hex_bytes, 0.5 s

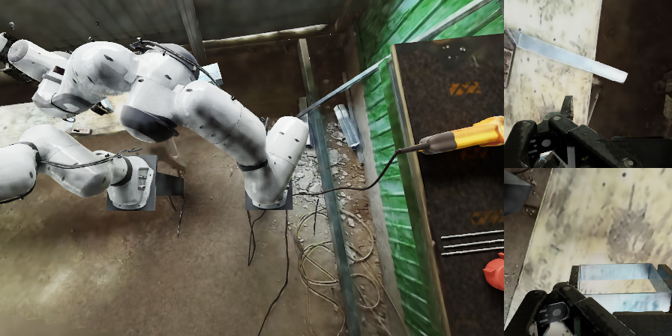R -615 886 374, 0 100 -1, -52 1 85, 76. L -792 765 454, -1 100 0, -27 0 96, 88. Camera 946, 0 99 12, 100 0 0

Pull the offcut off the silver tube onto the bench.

83281391C7F580B8FB96388A81F7E4800800800000
